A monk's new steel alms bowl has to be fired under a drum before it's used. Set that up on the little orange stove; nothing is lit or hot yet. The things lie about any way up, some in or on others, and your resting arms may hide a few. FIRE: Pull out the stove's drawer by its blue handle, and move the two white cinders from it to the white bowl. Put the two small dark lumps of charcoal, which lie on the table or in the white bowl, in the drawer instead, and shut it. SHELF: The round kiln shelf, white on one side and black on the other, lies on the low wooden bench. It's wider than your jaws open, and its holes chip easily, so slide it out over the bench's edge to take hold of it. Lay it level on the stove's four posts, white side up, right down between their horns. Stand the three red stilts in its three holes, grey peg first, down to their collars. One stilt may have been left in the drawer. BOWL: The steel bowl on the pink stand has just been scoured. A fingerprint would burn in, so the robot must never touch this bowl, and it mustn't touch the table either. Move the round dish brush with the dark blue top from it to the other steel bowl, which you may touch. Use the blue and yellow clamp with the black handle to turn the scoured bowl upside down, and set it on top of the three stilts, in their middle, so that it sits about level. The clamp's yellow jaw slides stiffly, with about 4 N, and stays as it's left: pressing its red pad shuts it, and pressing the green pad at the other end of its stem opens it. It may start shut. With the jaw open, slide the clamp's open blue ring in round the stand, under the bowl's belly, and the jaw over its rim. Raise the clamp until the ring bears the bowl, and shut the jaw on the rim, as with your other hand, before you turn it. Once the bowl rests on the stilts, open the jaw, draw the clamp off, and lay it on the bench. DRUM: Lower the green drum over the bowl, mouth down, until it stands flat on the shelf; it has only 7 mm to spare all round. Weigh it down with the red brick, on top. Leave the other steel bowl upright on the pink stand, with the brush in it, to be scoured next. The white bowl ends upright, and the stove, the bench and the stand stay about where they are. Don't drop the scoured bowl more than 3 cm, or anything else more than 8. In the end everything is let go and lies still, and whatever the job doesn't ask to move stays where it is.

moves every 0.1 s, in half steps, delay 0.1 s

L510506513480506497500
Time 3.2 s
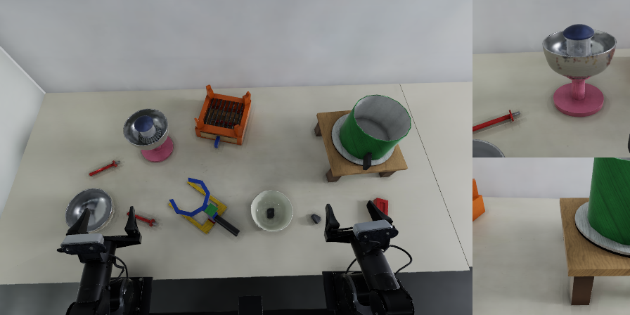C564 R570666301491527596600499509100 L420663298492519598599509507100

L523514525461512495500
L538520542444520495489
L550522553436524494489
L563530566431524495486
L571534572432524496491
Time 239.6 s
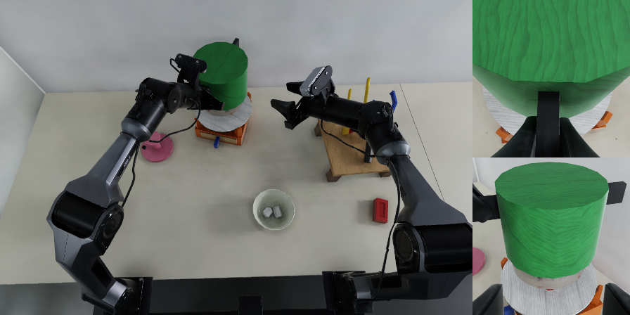C564 R527634363426534559562498579060 L477648373529575560591498458011

L502524504
L500526503
L502528501
L502530501
L502530501
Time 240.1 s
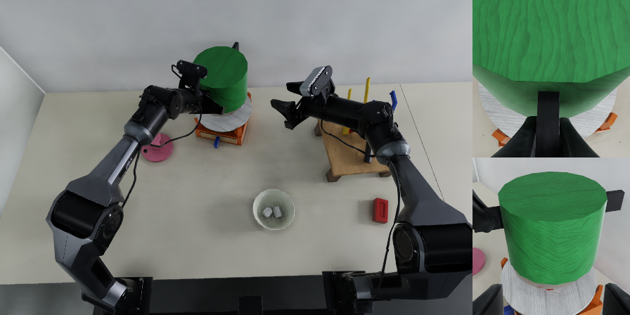C564 R527634363426534559562498579060 L477654373529574560591498459011

L502530501
L503530502
L502530504
L502532504
L502536501
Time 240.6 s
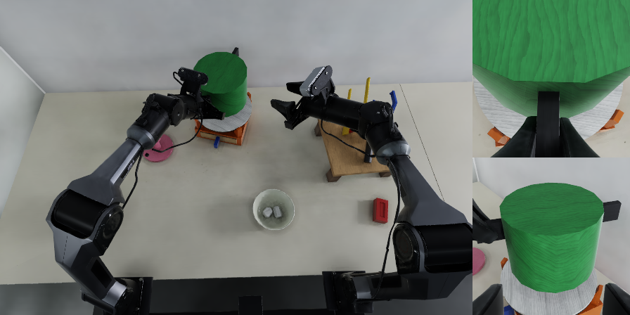C564 R527634363426534559562498579060 L477659373529574561591498459011

L502544497496502502490
L502550491492502504490
L503544492492502504490
L504538495495500504490
L504534498
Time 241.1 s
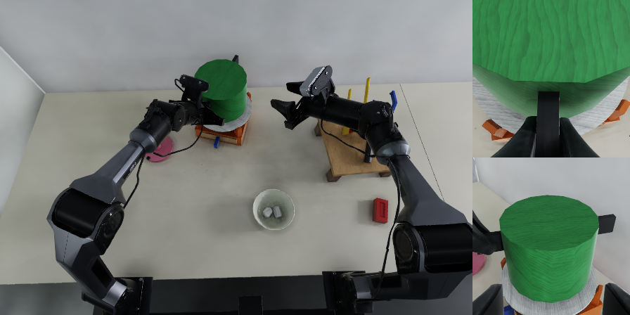C564 R527634363426534559562498579060 L477664372529575559591498458011

L503530502
L503524502
L504520501
L503516500
L503516500
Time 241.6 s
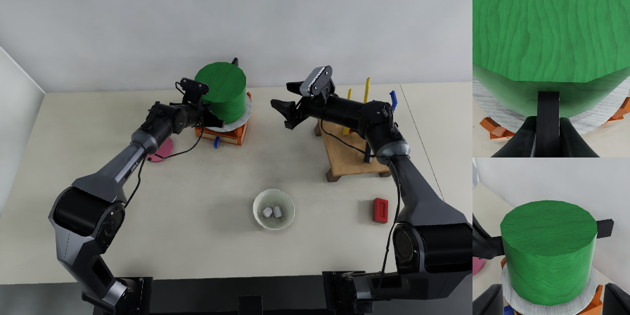C564 R527634363426534559562498579060 L477667372529575559591498459011

L503516500
L503516500
L503514500
L503508500
L504502498
L504502498
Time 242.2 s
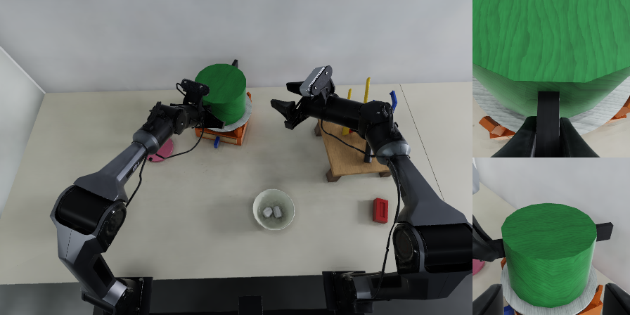C564 R527634363426534559562498579060 L477668372528576559591499459011

hold
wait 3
R524506498499508494500 L491490485498500499524
R546512495497518488500 L482476474497500500524
R589522490493534477500 L467460452494496501518
R623528488492548468500 L452452435492490501500
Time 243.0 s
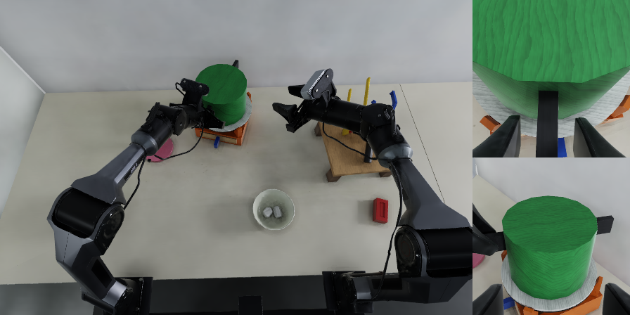C564 R529636361429538560563497577060 L476665371528575560591499459033

R646536484494558465500 L418484419482472504500
R653540479494560465500 L391516411475456506500
R653544471497558465500 L371542408471444508500
R651544467498558466500 L363552409471438508500
R648546462502556468500 L363554409471438508495
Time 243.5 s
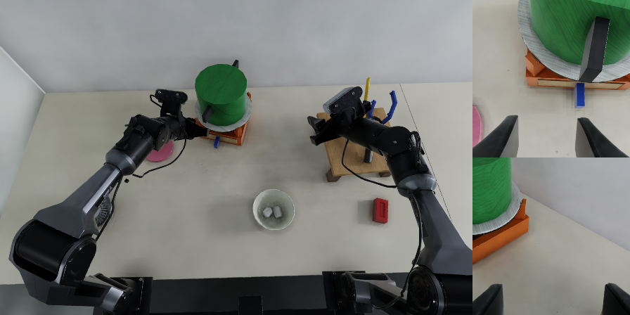C564 R556645354464555575584483552060 L462661356515580559598496480034

R645546460503554470500 L363554409471438508495
R641546455506550469500 L364558408471438508500
R638546452506546469500 L367562408473438509500
R633548448506542472500 L368566406473438509500
R627550446508540473500 L368566406473438509500
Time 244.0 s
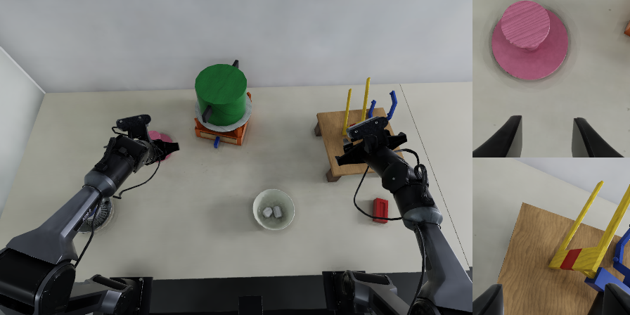C564 R586659342506561579591464521060 L435671338488588545597500526030

R617548443508536476500 L369568404474440508500
R608548445507534480500 L372570404474440508500
R593542448507528485500 L382570407474444508500
R581538451507524488500 L390568410475446509500
R576542447508522493500 L412556425480458507500
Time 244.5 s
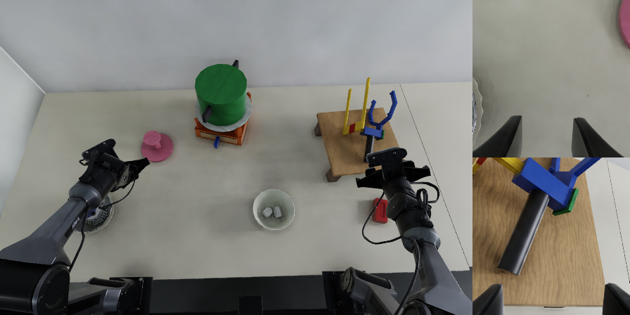C564 R606672328530560574589454501060 L413683323471592526579508561030

R555532461507514500500 L445540447484474505500
R551546453507514508500 L459532458485482503500
R540564438507516520500 L472524471488488503500
R535582418509520535500 L480518474488492503500
R499580423514518554500 L487514477490496503500
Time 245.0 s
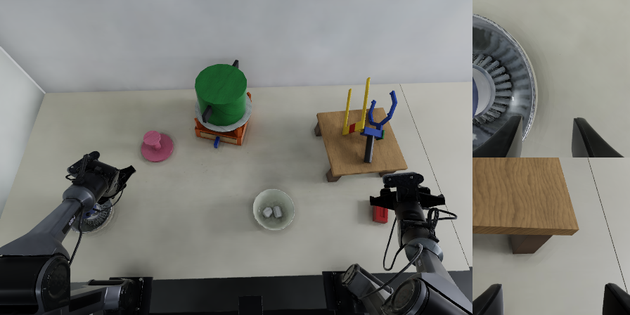C564 R617683316538561569590458488060 L406687318467593518571512569030

R467570434520512566500 L489512479490498503500
R449546458521506561500 L489512479490496503500
R445528476519502550500 L489512479490496503500
R460512492512498530500 L490510480492498501500
R476502502508498516500 L494508485494498501500
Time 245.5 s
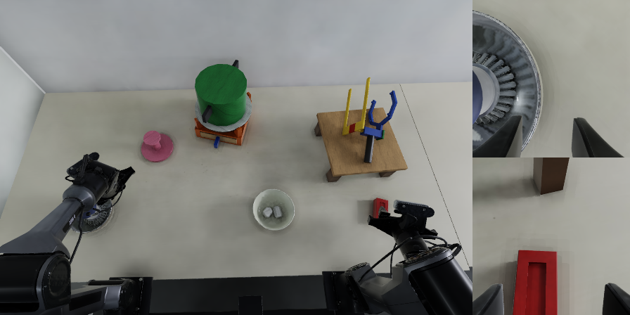C564 R612695303522566572597493476060 L405688317466593517570513570030

R488498506507498508500 L497504490
R494496505505500506500 L499502494
R494496505506498505500
R494496505505498504500
R495496506
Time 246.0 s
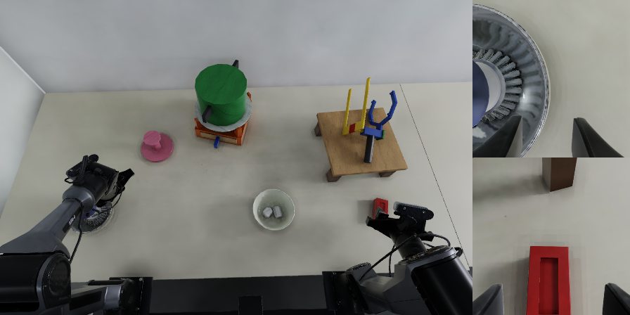C564 R610695303519566573597498477060 L404689316466593515570514570030

R498498503
hold
hold
hold
hold
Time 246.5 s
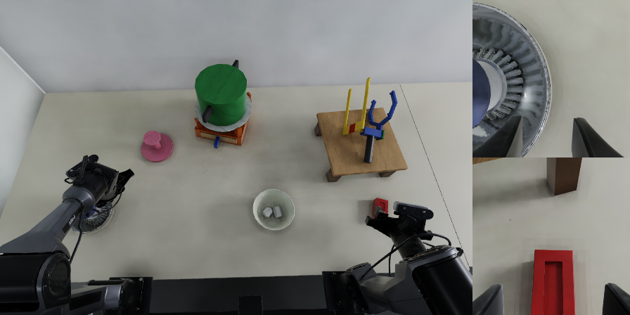C564 R610695304518565574597499477060 L404689315466593515570514570030

R501516506
R500530510
R503538512
R506540515
R509540515
R509540515
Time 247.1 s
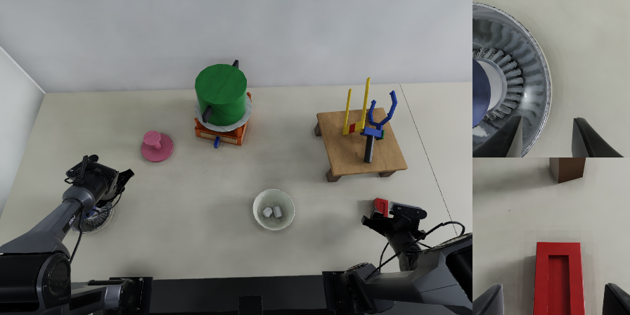C564 R610702305517566573597501477060 L404689315466593515570514570030

R509534512
R507528510
R504522508
R505518506
R504510505
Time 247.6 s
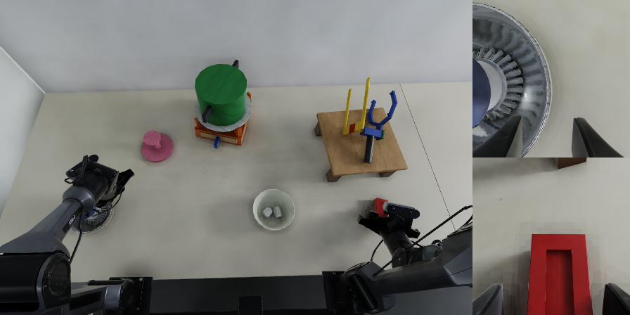C564 R611709308517565574597501476060 L404689315466593515570514570030

R503504502
R503500502501500496460
R503500502500500497460
R503498502500498497460
R503498502500498497465
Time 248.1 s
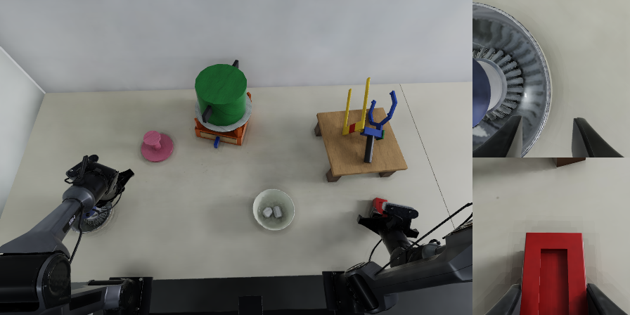C564 R611710308518565574597500476036 L404689315466593515570514570030

R501500498500500497466
R501500498498500499466
hold
hold
hold
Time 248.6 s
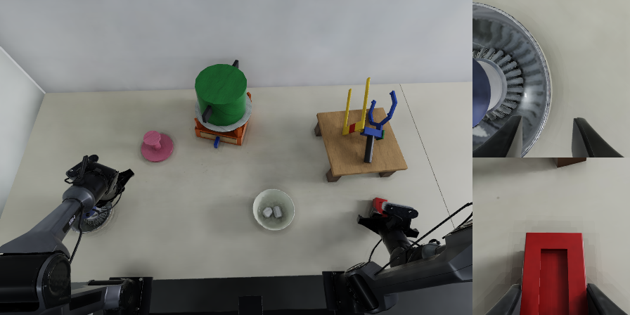C564 R611710308518565574597499477036 L404689315466593515570514570030

hold
R500474503
R501450508
R498418516501498498490
R496400522
R485388539504490485490
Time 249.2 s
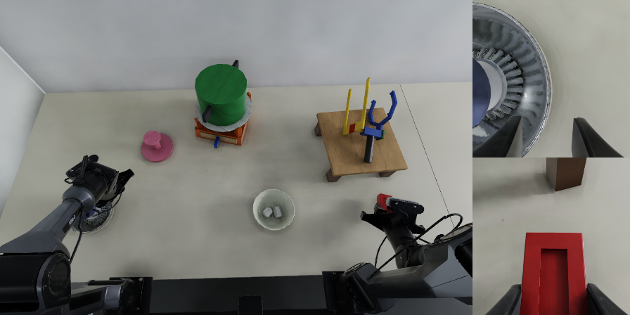C564 R611700310519565574597498477036 L404689315466593515570514570030

R477386553506482472490
R459388570511476463490
R446392580513472460490
R433398584514470468490
R427400585515472474490
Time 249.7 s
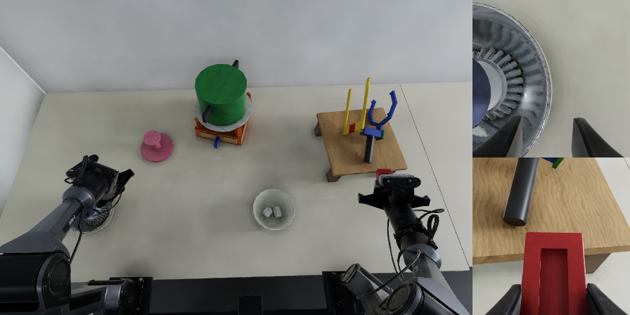C564 R603679322519556581597478493036 L404689315466593515570514570030

R419406586513474483490
R411410586513474487490
R405416584509476495490
R401422583507476498490
R395432581502478501490
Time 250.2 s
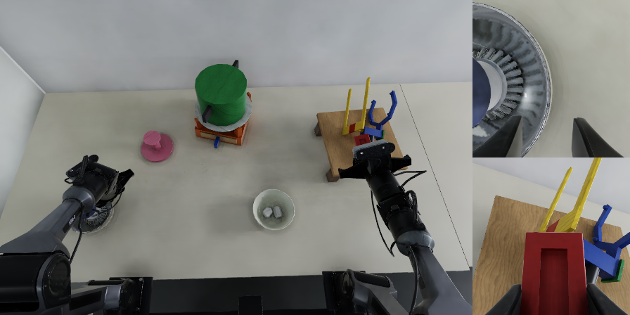C564 R584661340506548588594467511036 L404689315466593515570514570030

R391436580499480502490
R386442579496484505490
R385446578494486508490
R383450574493486510490
R380454574491486508490
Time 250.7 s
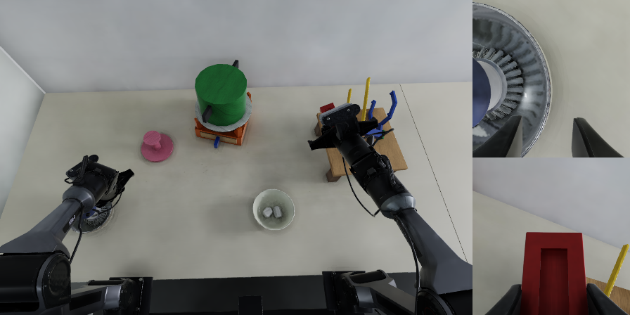C564 R560649356493549587592469525036 L404689315466593515570514570030

R375458570490486510490
R374462569490486510490
R372466565489486511490
R369470566489486511490
R367474562489486514490
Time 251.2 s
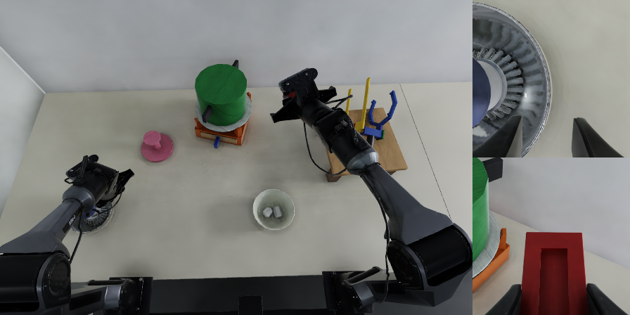C564 R531642372479556580590480538036 L404689315466593515570514570030

R364480559489484514490
R362484555488482516490
R361490552488480516490
R374496542491480515490
R390500534493482515490
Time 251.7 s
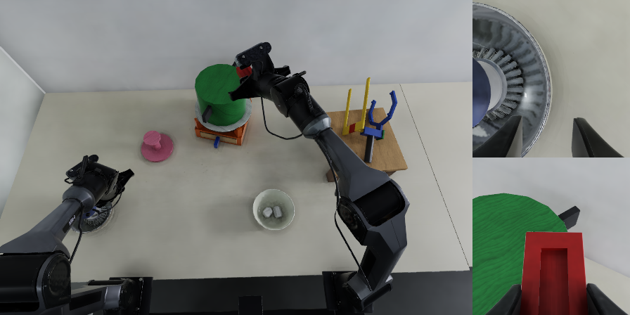C564 R505640383465559573587492548036 L404689315466593515570514570030

R424504527497486510490
R449506524500490507490
R467510523502494504490
R480514525
R483514525
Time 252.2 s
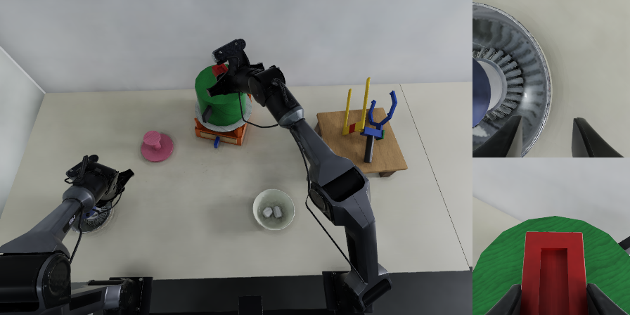C564 R490645388456560567583499556036 L404689315466593515570514570030

R486514525
R491502518
R496492512
R497484508
R498480506506500502490
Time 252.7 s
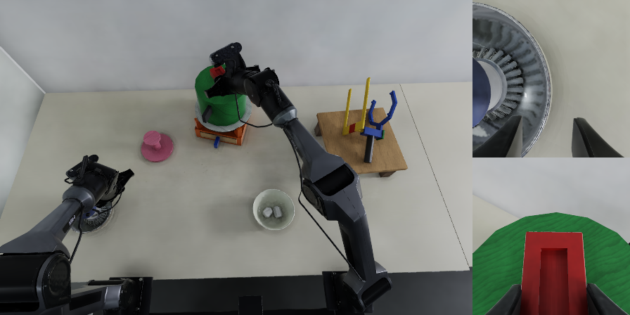C564 R488650391456561566583499556036 L404689315466593515570514570030

R499480504
R499486504
R500492503
R500496503
hold
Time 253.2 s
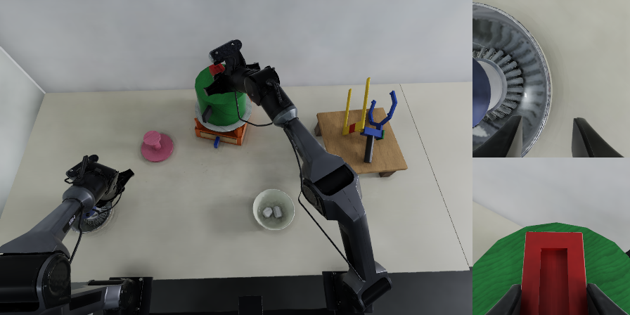C564 R488648391456559567583499556036 L404689315466593515570514570030

hold
R502508501498500499490
R505518504
R506526502495500496490
R506532502495500496490
R508532503494502498490
R508532503494502498490
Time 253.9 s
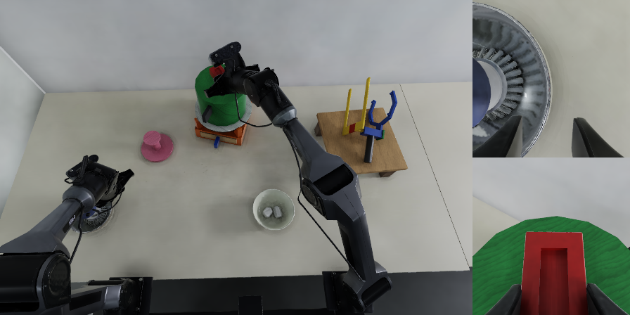C564 R488650391456561566583498556036 L404689315466593515570514570030

R506528505
R506524505
R506522505
R506520505
R508512503
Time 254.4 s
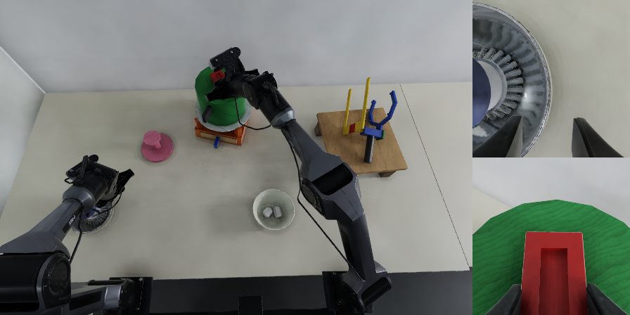C564 R488656391457563565583498556036 L404689315466593515570514570030

R508506503
R506504502499500502520
R506504502497500500520
R509502502497502500516
R509502502
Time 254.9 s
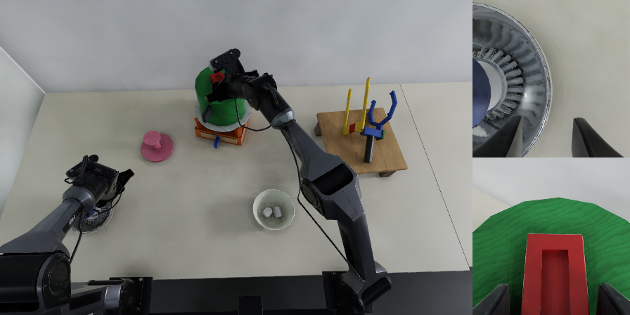C564 R488656391457562565582498557053 L404689315466593515570514570030

R509506502
R507504500
R503504500
R501504498
R500504497
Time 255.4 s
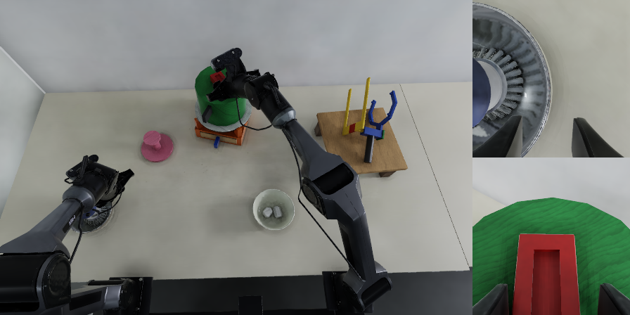C564 R489656392457562565583498556054 L404689315466593515570514570030

hold
hold
hold
R507490488500500500512 L493516502
R514478475500500500512 L487534507
R526462460500500500507 L480552510500502500500
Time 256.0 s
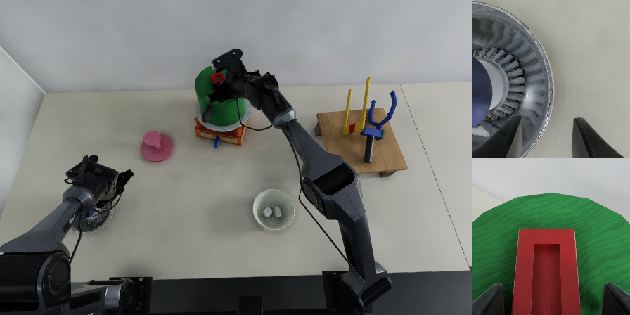C564 R490656390458564564583499556062 L404690315466593514570515570030

R531444450 L479560517
R535434444 L482554517
R538432444506498502500 L486544515
R531444453 L490532513
R524456465 L493524512
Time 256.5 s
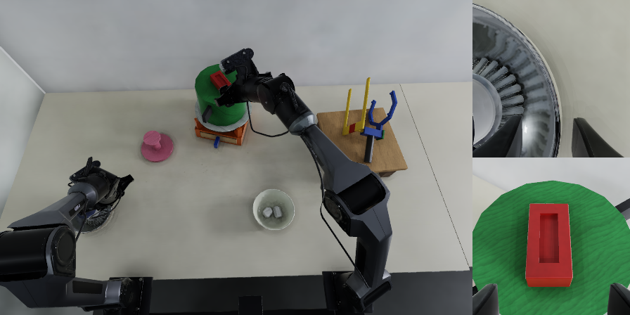C564 R497644378458564564583499556066 L400701316466593513570517569030

R513476483 L495516509
R506490495 L500508507
L501504506503500500471
L502504504503500500471
L502504504503500500486
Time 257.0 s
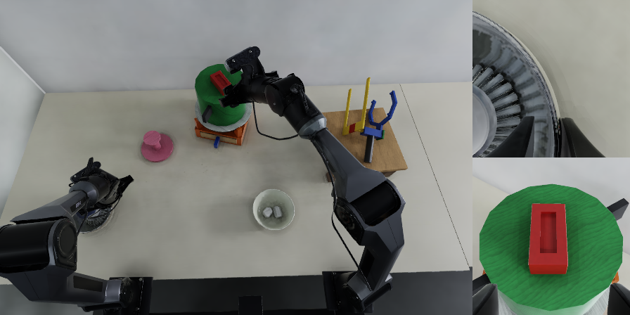C564 R499641376457563565583499556066 L399702316465593514570516569005

L502504504
L503504502
R499496502 L503504502
R499496502 L503504502
R500496500 L503504502
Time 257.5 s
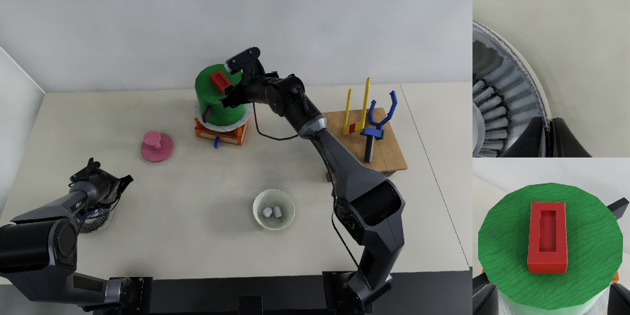C564 R499642376457563565583498556066 L399702317465593514570516570005

L503502502
hold
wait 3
L502476501
L502450501
L515418514500512500496
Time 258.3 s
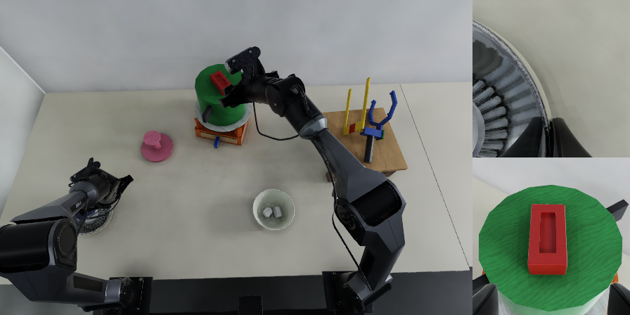C564 R499641376457563565583498556066 L399702317466593514570515569005

L524388528502522501496
L544394544499540504496
L563408556499552504496
L572426563499558504496
L574432567500560503496
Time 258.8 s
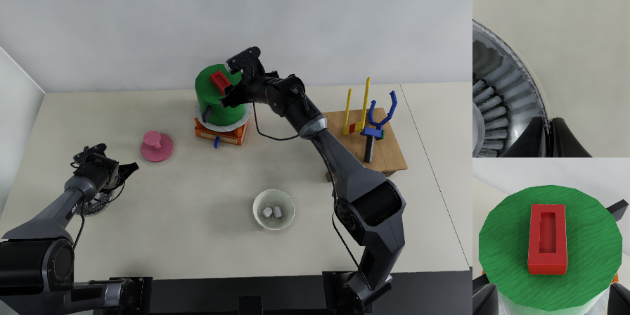C564 R499641376457563565583498556066 L407688326471593522584514553005

L576438569500562503496
L577444567499562504496
L577452567499562504496
L577454567499562504496
L579458568500564503496
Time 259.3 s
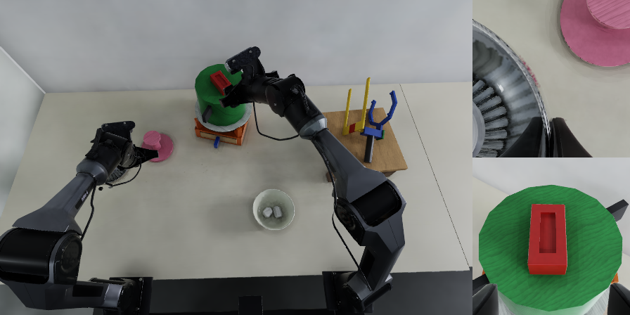C564 R499641376457563565583498556066 L423680342483593533598515510005

L579460568500564503496
L580464567500564503496
L582468568502564504496
L569472555503556502496
L557474544502546501496
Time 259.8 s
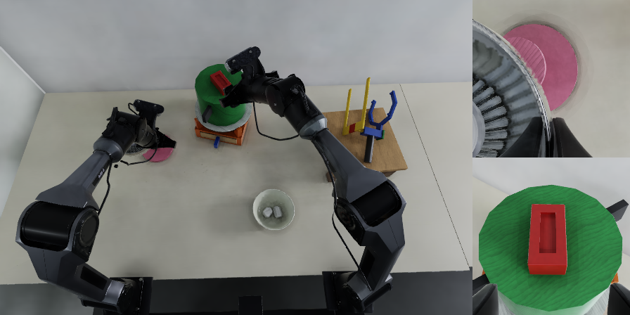C564 R499641376457563565583498556066 L436678356496593537595515472005

L536474522502528501496
L521472509502516501496
L513470500503506500496
L508470499
L507470500
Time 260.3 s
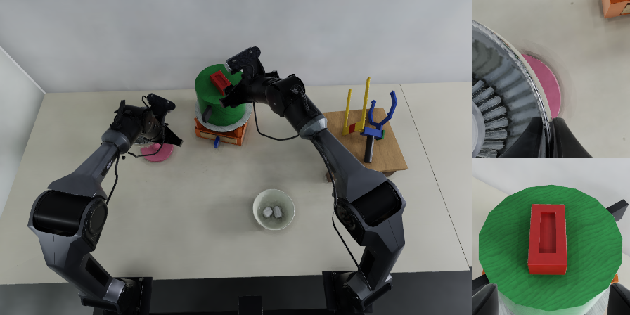C564 R499641376457563565583498556066 L441679360501593536590515459005

L507470500
L506472499
L506476499
L503484500
L502492501
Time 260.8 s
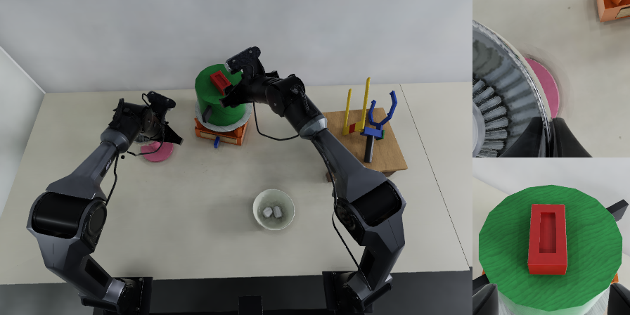C564 R499641376457563565583498556066 L442676360501593537589516458005

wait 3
L497510500
L494522501
L494528501
L495534504
L495532504
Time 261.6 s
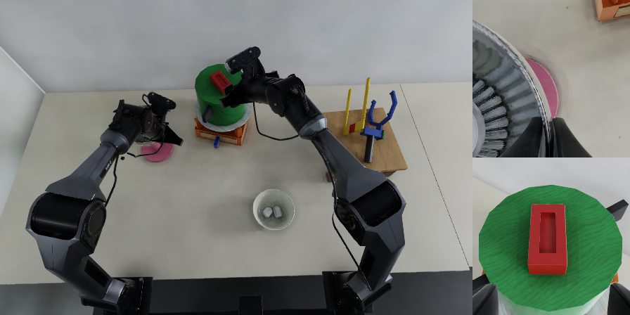C564 R499641376457563565583498556066 L442678360502593538589516457005

L496532505
L495532504
L495532504
L495526504
L495520504
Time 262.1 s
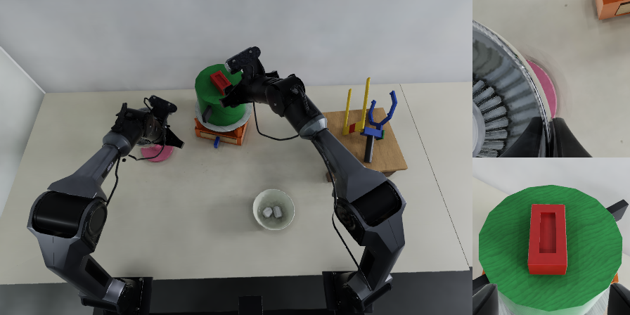C564 R499641376457563565583498556066 L442681360502592538589516457005

L495518504501498498522
L495516504501498498522
L496516502498498499515
L495518496
L494518495
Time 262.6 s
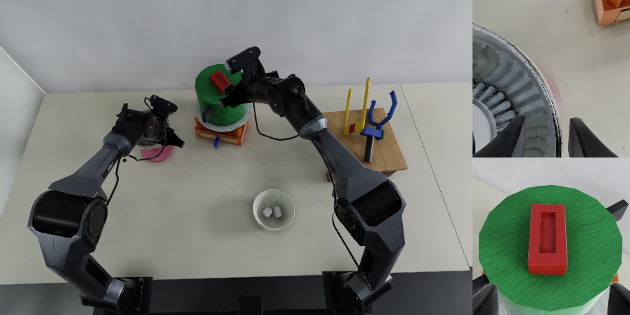C564 R499641376457563565583498556066 L442681361503592540589516457026

L495518496
L497514498
L498508499
hold
hold
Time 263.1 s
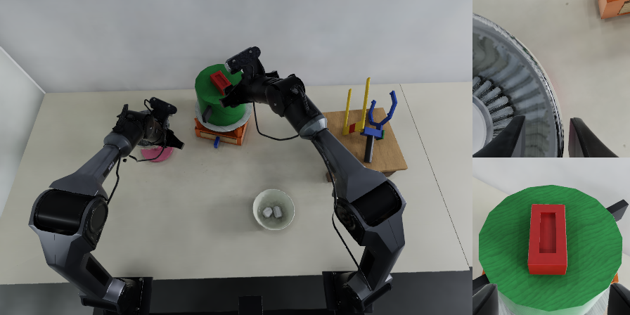C564 R499641376457563565583498556066 L442683360502592538589515458026

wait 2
L506490495
L511482489
L510460477
L508438466
L508418450
L507408442
L507404432499502502525
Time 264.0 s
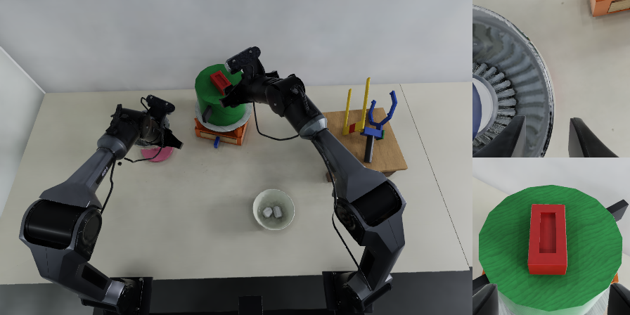C564 R499641376457563565583498556066 L443673355503592538590515458026

L507404425499502502525
L507420435499502502512
L506436446
L503460467
L502476481
